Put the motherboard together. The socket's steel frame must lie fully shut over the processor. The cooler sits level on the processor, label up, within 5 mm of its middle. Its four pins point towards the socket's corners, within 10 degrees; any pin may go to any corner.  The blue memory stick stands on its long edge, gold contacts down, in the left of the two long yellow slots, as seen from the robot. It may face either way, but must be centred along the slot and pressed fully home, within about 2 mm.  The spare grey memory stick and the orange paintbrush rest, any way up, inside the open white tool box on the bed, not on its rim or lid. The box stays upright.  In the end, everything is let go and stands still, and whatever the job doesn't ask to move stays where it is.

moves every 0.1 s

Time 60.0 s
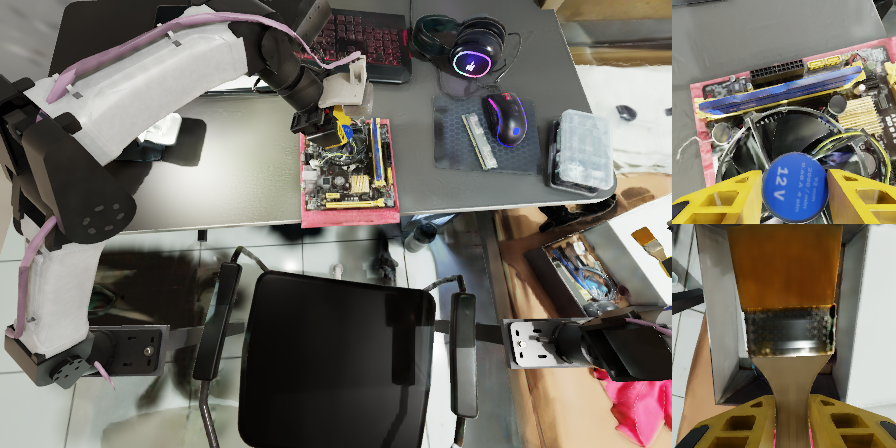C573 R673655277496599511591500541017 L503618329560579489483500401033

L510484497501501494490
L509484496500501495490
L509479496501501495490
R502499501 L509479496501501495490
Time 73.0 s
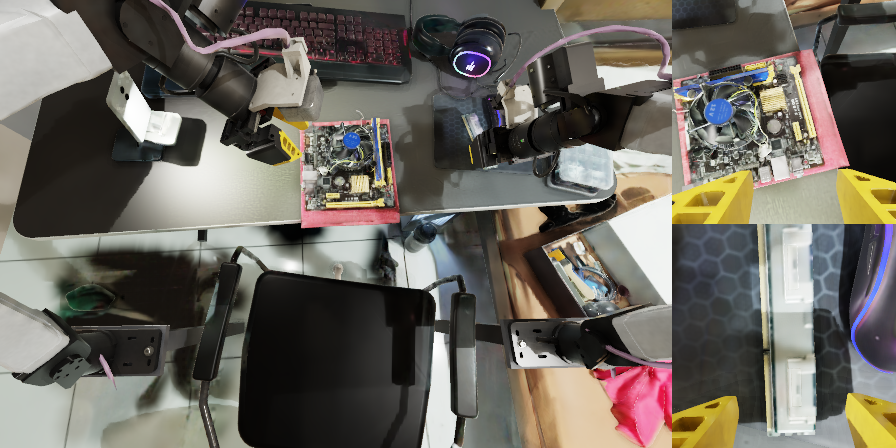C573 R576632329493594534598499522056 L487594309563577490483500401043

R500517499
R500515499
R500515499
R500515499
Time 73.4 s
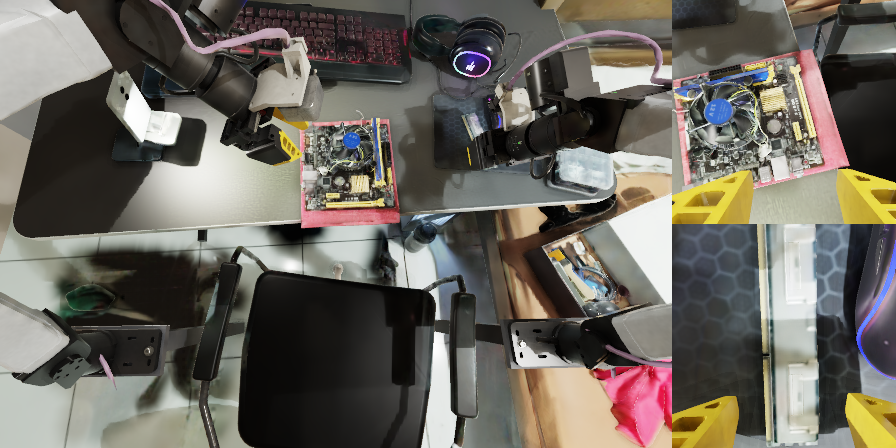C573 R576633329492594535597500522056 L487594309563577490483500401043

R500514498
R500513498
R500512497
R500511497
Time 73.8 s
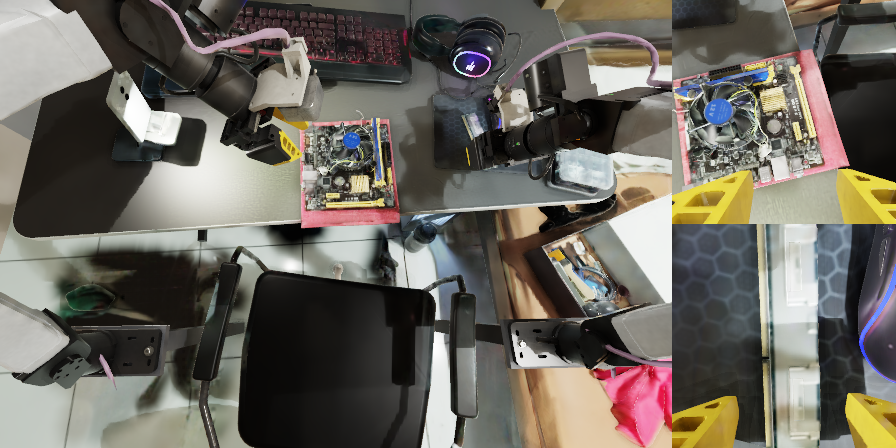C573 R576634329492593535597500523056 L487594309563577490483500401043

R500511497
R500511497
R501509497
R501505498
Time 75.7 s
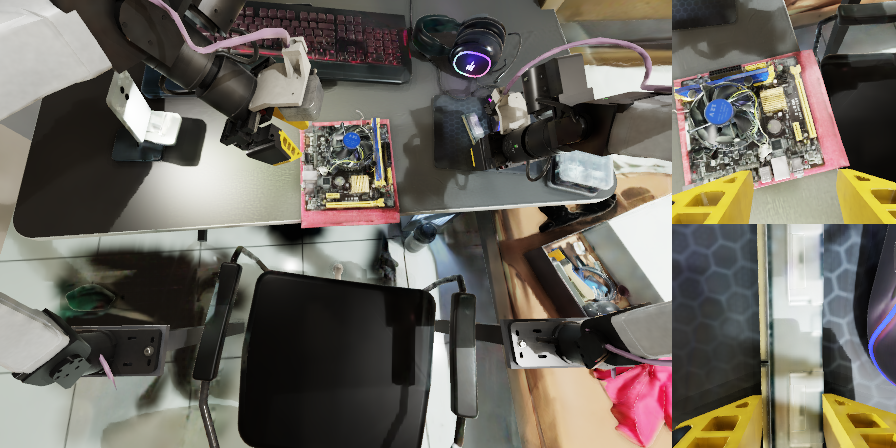C573 R576636329491593534597501524030 L487594309563577490483500401043

R501501497499500500494
R501502497499500500494
R501491497499500500504
R500481497
R501457497
R501432499
R510420498503499501500
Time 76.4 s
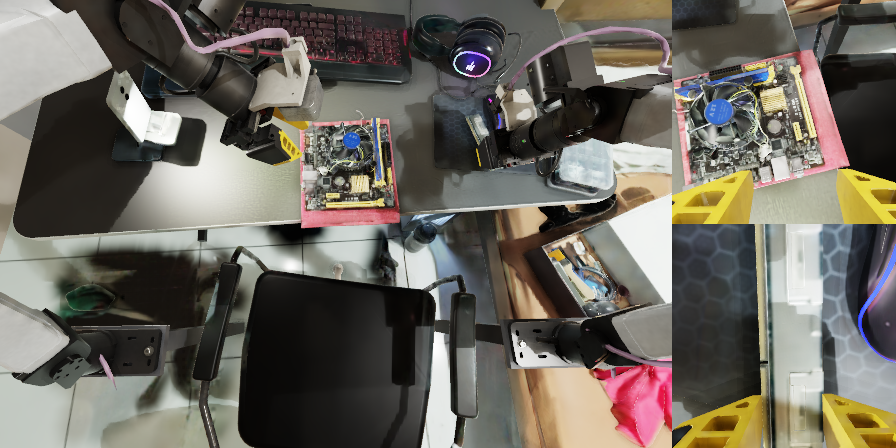C573 R577632327492596528597501524030 L487594309563577490483500401043

R518418496506499501500
R536439482504498500500
R548458472501497500500
R557472465501495500500
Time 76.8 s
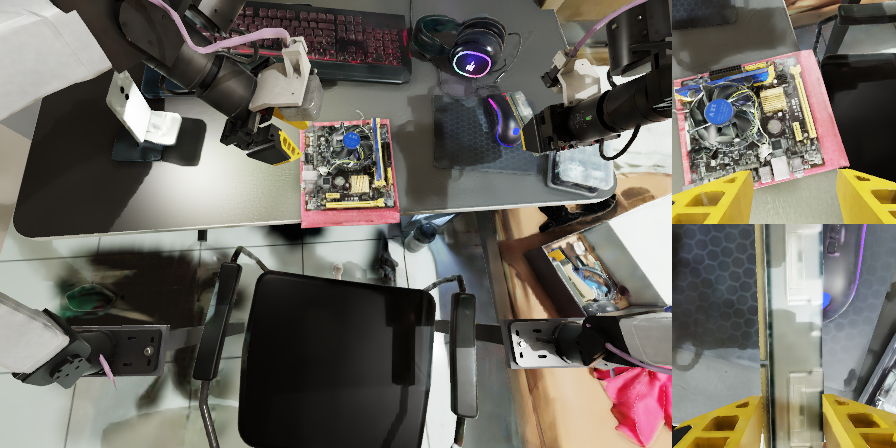C573 R586614324493595531598501521030 L487594309563577490483500401043

R561481461502493500500
R561486459502491499500
R560486462504489499500
R559486465505487499500
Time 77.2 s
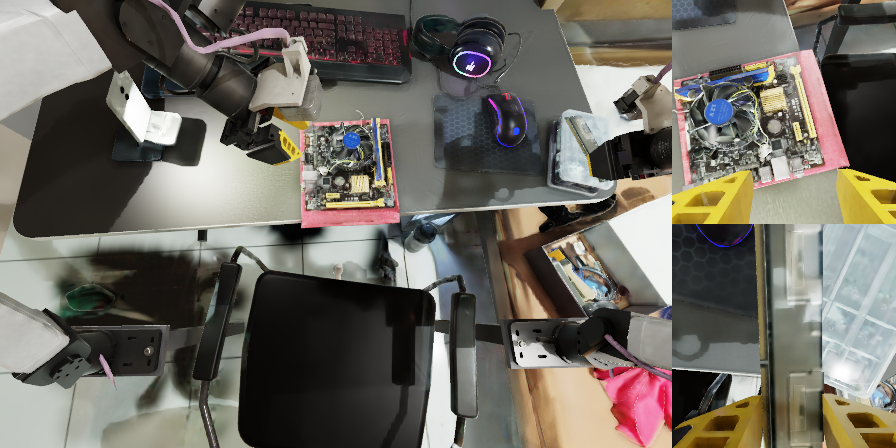C573 R613612310493596527598502518030 L487594309563577490483500401043

R559486465505486499500
R558487465505485499500
R558486466505485498500
R559486469505485498500
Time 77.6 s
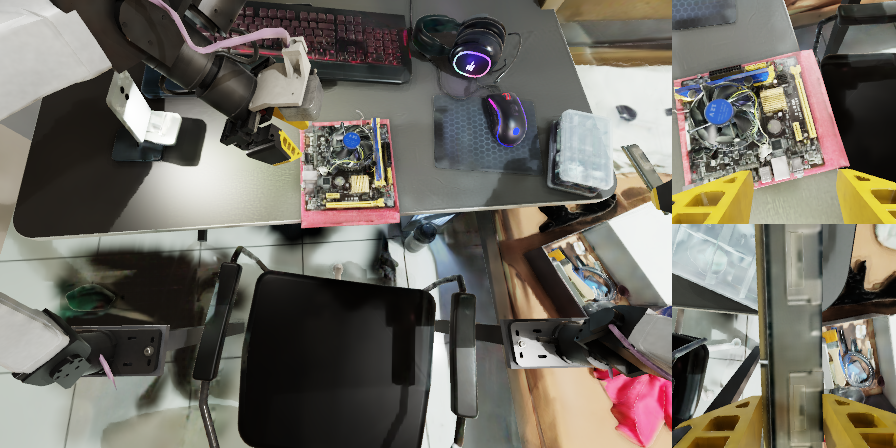C573 R632612297492597525598504520030 L487594309563577490483500401043

R561484472506485497500
R563485472506485497500
R562485471506485497500
R557492473505485497500
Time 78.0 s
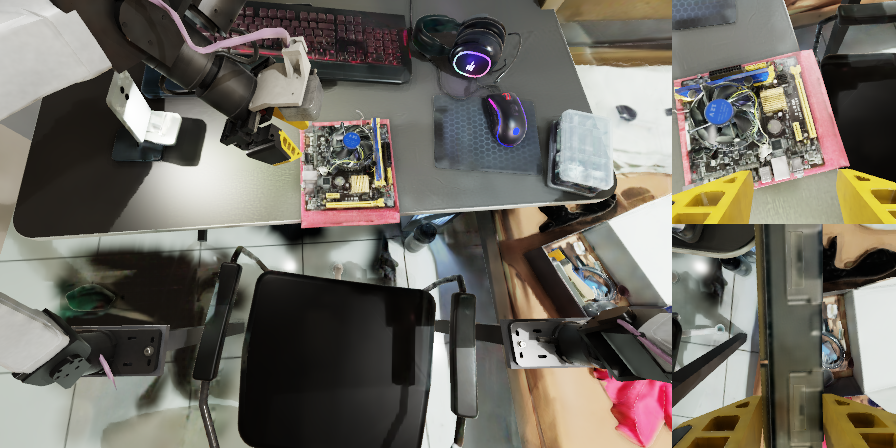C573 R658612284490596524597504524030 L487594309563577490483500401043

R552498475505486496500
R540512480504488497500
R534522485504489497500
R526537492505490496500
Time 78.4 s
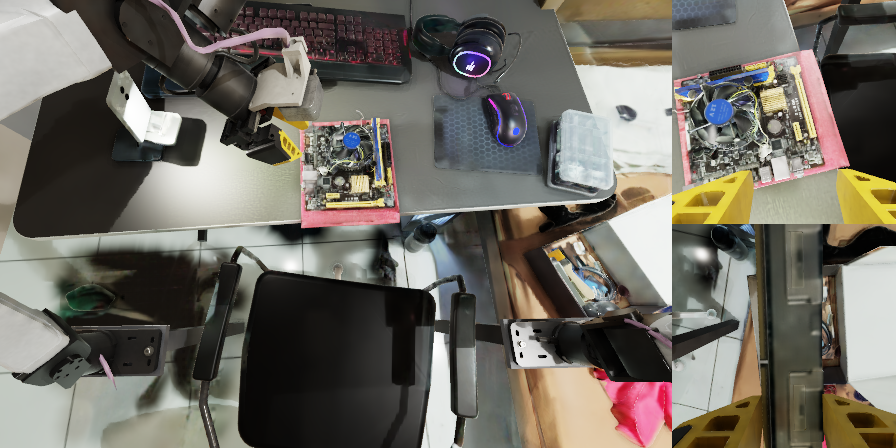C573 R670621276486596523595507531030 L487594309563577490483500401043

R524548497505492494500
R519559500505493493500
R517566502505494493500
R520568504505496492500
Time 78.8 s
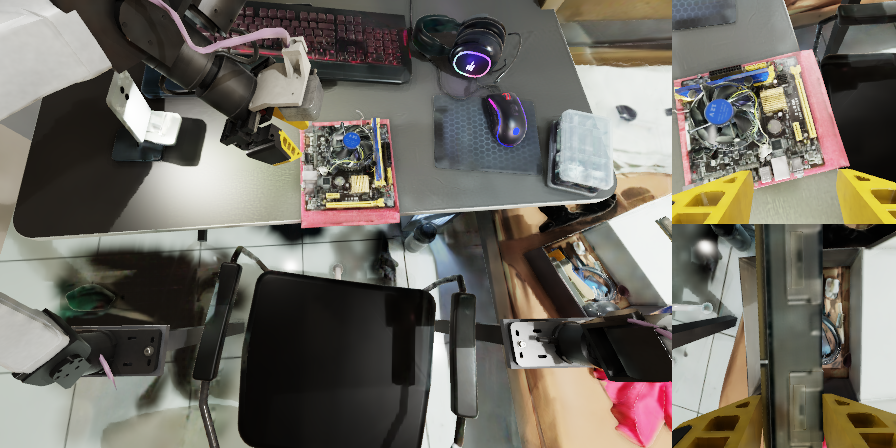C573 R671640274482596522593509536030 L487594309563577490483500401043

R523568504505497491500
R525568505505498490500
R525568504505498490500
R524569504505498490500
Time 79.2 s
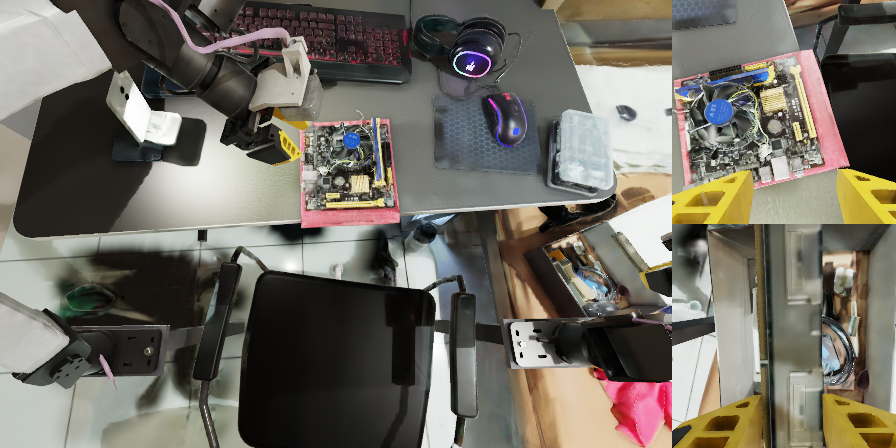C573 R672669273482596522592509537030 L487594309563577490483500401043

R523569505505499490500
R522566506505499491500
R524563507505499490500
R528551508505499490500
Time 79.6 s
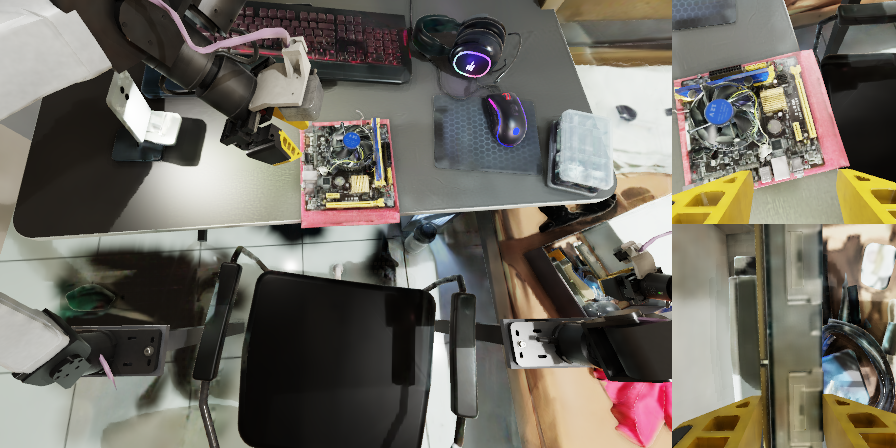C573 R671692272481596522592510537030 L487594309563577490483500401043

R528541508505499490500
R525527507505499491500
R521518507504499493500
R517510506504499494500
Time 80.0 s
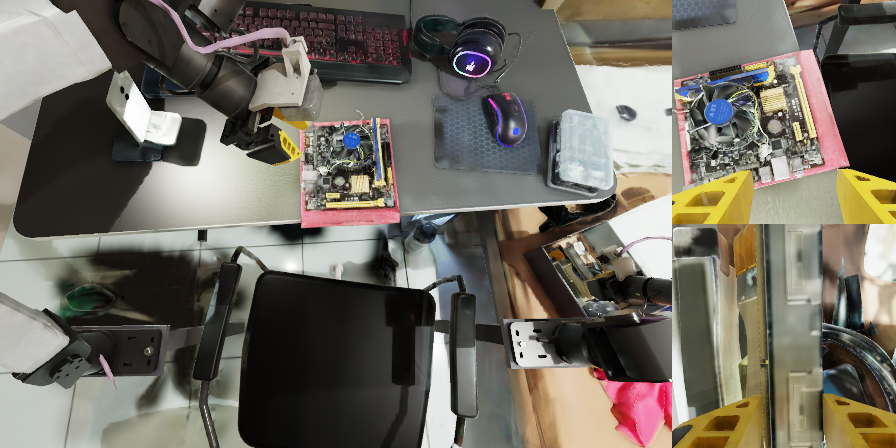C573 R674705272485596523593505537030 L487594309563577490483500401043

R515506505504499495500
R513503505503499496500
R512501504503499497500
R512498504503499497500
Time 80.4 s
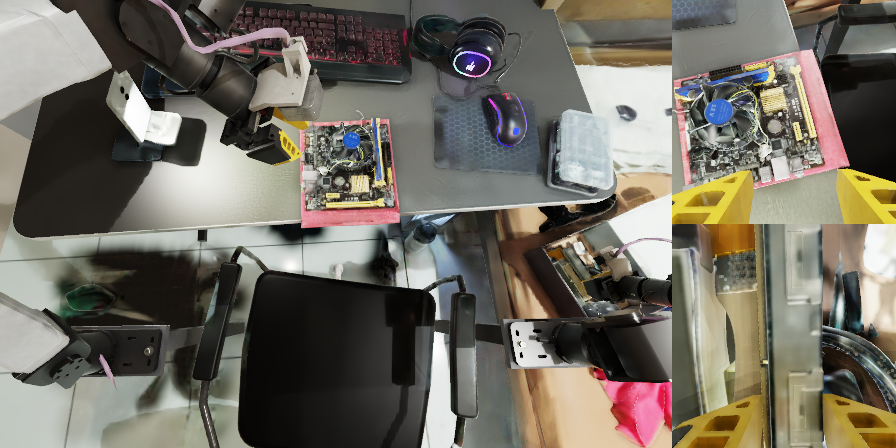C573 R675708273487596524593503537030 L487594309563577490483500401043

R511496504503499497500
R510495504503499497500
R510495504503499497500
R510495504503499498500
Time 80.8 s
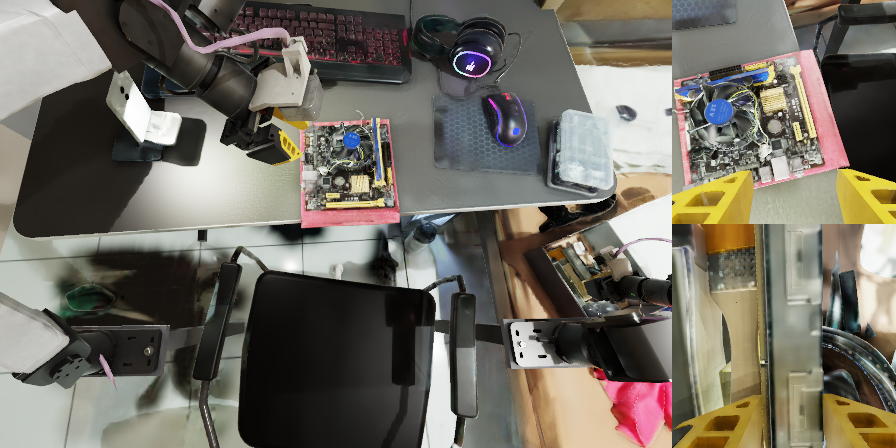C573 R675709273488596524593503537030 L487594309563577490483500401043

R509495504503499498500
R508495504503499498500
R503496503
R502497502
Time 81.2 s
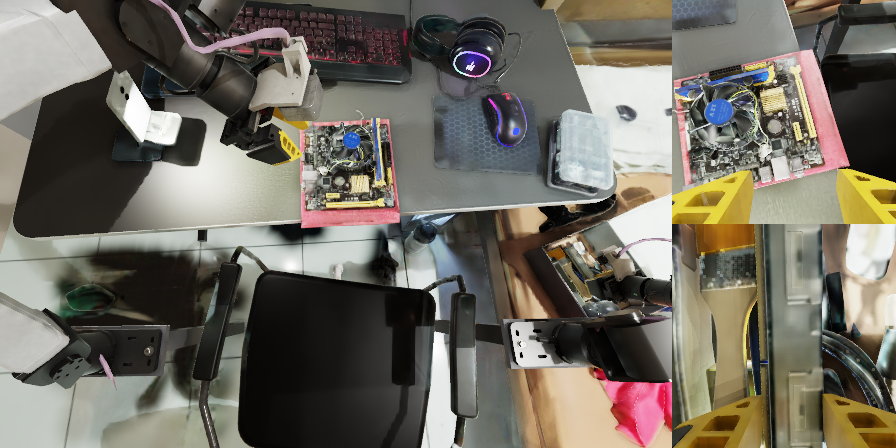C573 R677708273489596526592501538030 L487594309563577490483500401043

R502497502
R502497501
R502497500
R502498500
R502498500
R502498500
R501498500
R501498500
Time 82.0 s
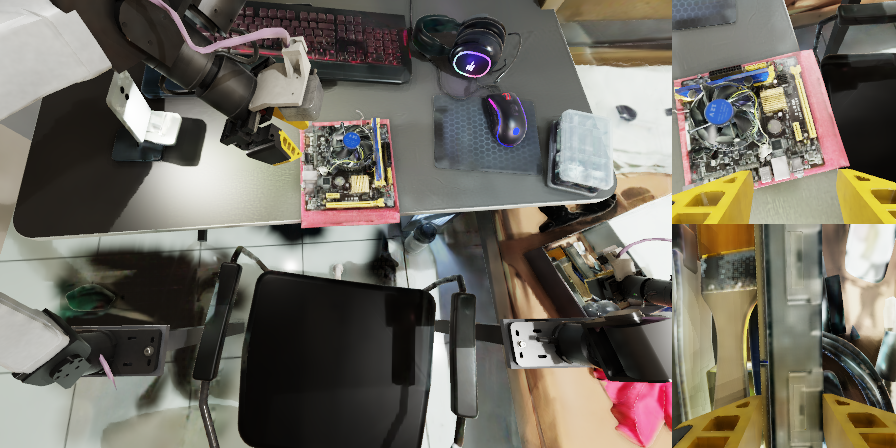C573 R677708274489596526592501538030 L487594309563577490483500401043

R502498500
R502498500
R502499500
hold
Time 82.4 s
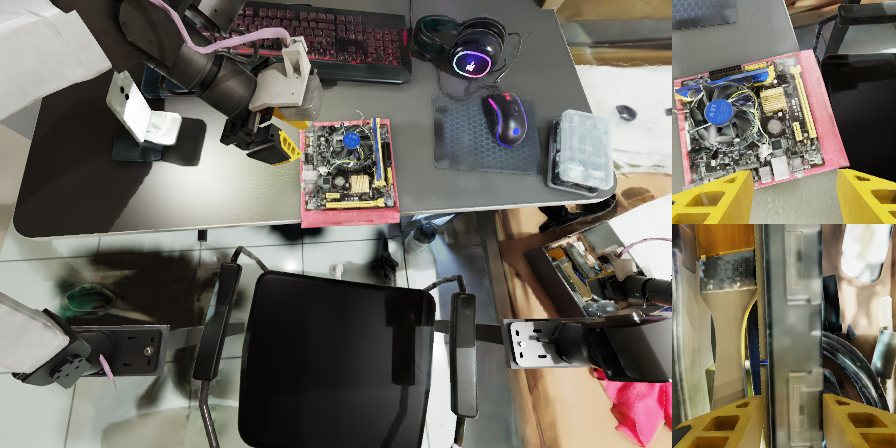C573 R677708274489596526592500538030 L487594309563577490483500401043

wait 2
R500502500
R500504500
R500505500
R500506500
R500506500499500500516
R499506500499500501516
R498506499499500501511
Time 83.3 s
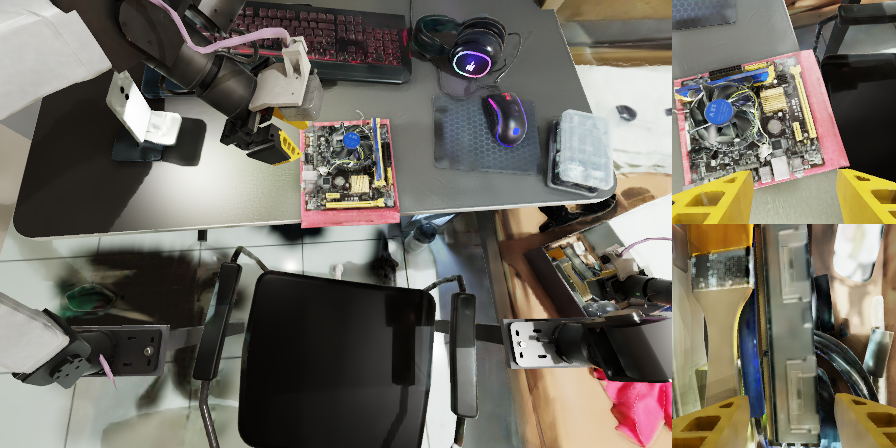C573 R679707274490596527592499538044 L487594309563577490483500401043

R496506499
R494507499
R494507499
R494497499
R494488498
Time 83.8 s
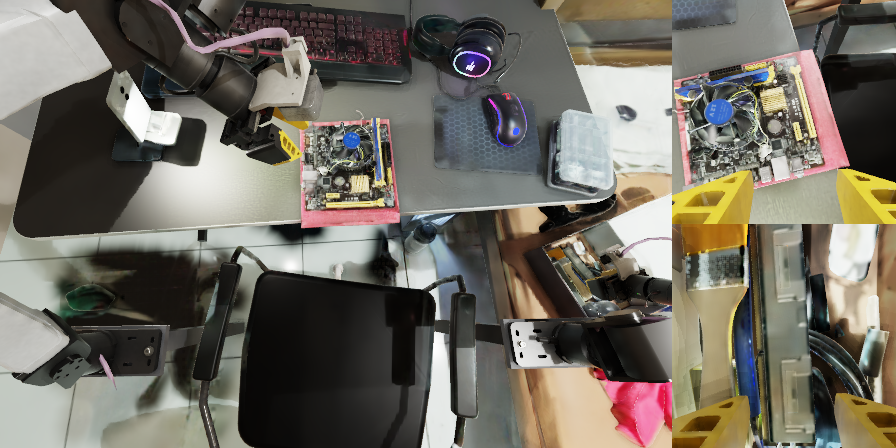C573 R679707274491596527592498538044 L487594309563577490483500401043

R494464498
R497440499
R505420501
R510414502
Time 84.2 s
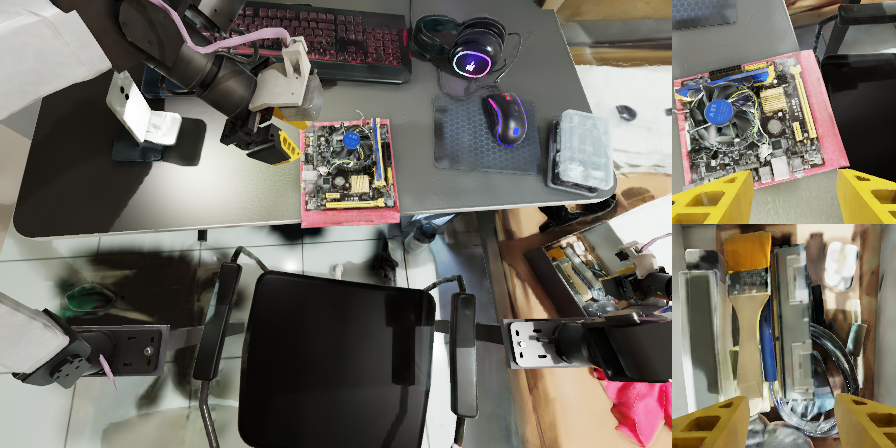C573 R678691274491596527592498538044 L487594309563577490483500401043

R502417500499500500509
R491422498499500504509
R485431496498500506510
R483438496498500506506
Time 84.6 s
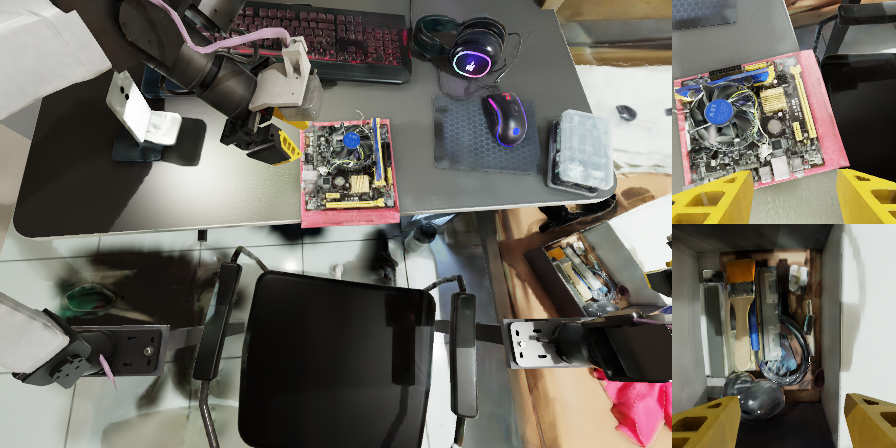C573 R682667275494596528592495538056 L487594309563577490483500401043

R484455496498500506505
R486468496498500506500
R489482497498500505500
R493488498499500503500
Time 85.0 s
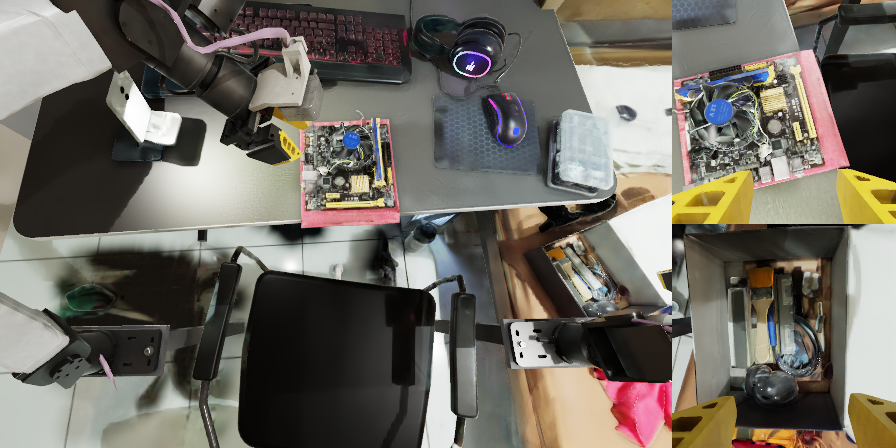C573 R678659274489596526592500538059 L487594309563577490483500401043

R498489499
R501489500
R502489501
R502489501
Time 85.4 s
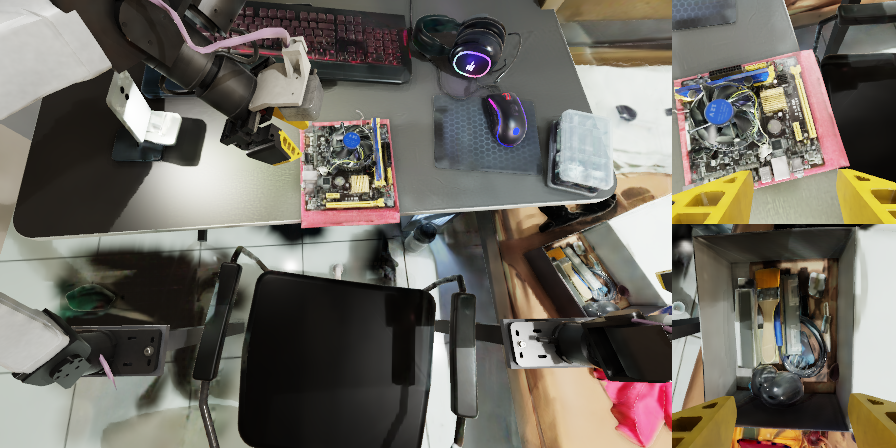C573 R677658274487596526592502538059 L487594309563577490483500401043

R503491501
R502494501
hold
hold
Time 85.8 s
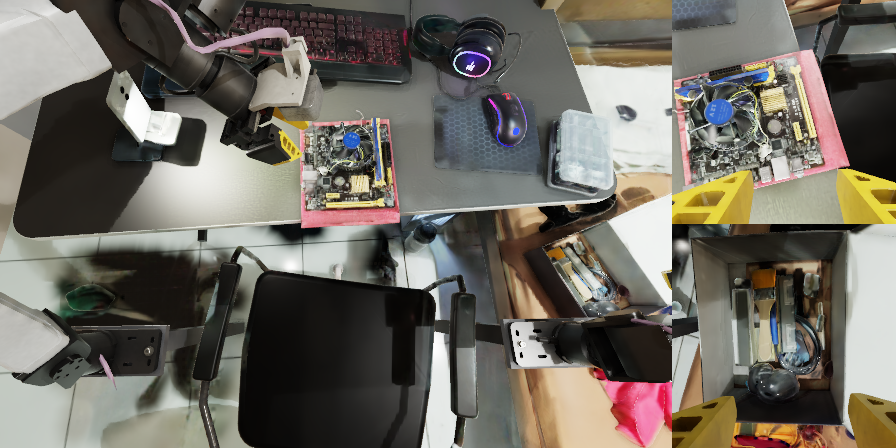C573 R678656274489596526592500538059 L487594309563577490483500401043

hold
hold
hold
hold
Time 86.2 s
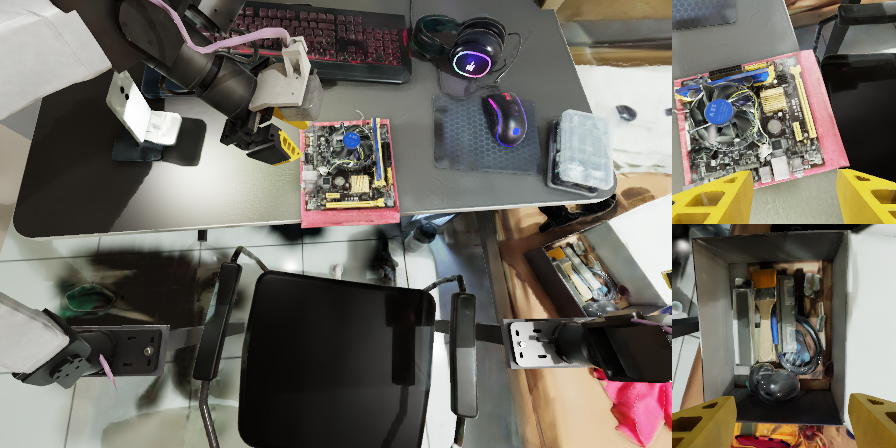C573 R678656274489596526592501538059 L487594309563577490483500401043

hold
hold
hold
hold
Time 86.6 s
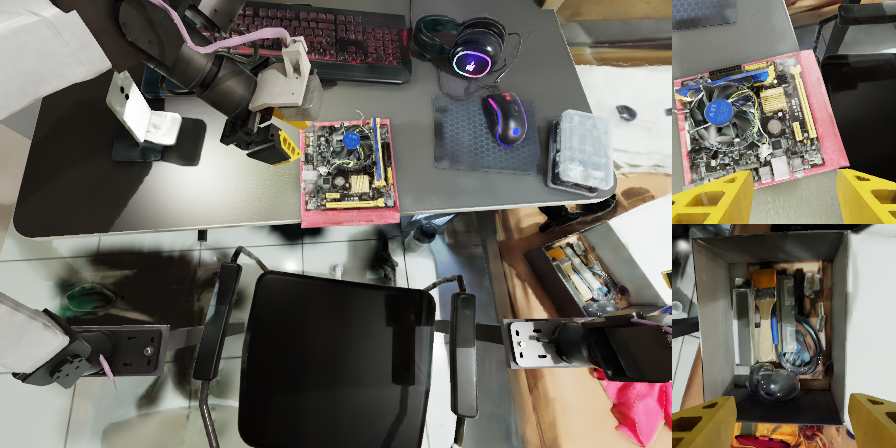C573 R678656274489596526592501538059 L487594309563577490483500401043

hold
hold
hold
hold
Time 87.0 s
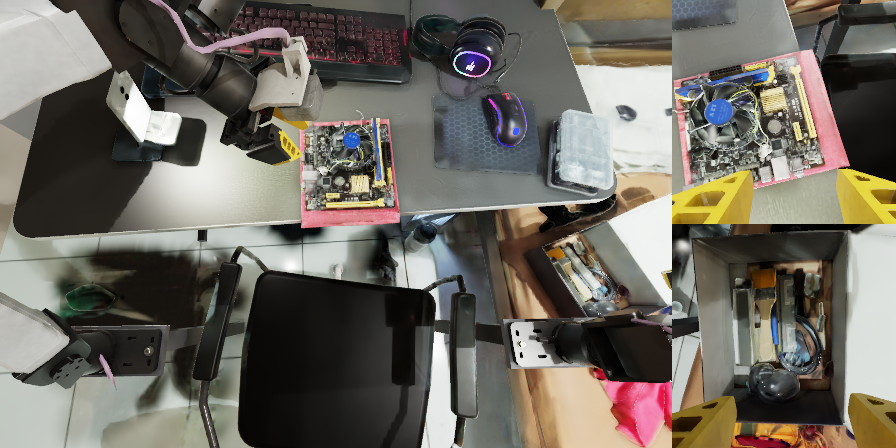C573 R678656274489596526592501538059 L487594309563577490483500401043

done
